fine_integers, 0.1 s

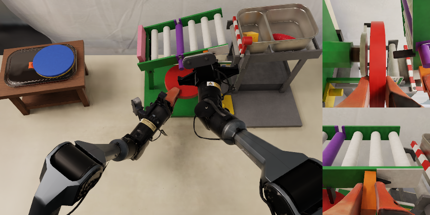R 514 -149 243, 96 -9 -26, -1 -95 31, 15. L 475 -58 132, 81 -58 2, -1 1 100, 16. Camera -2 -8 849, 51 -1 -86, -2 -100 0
51418,-14850,24285,22961,2667,17299,1504,47544,-5838,13185,14226,7358,7414,1589

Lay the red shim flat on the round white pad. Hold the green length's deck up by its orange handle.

51418,-14851,24285,22962,2665,17299,0,49034,-6619,11997,14378,7466,7350,0
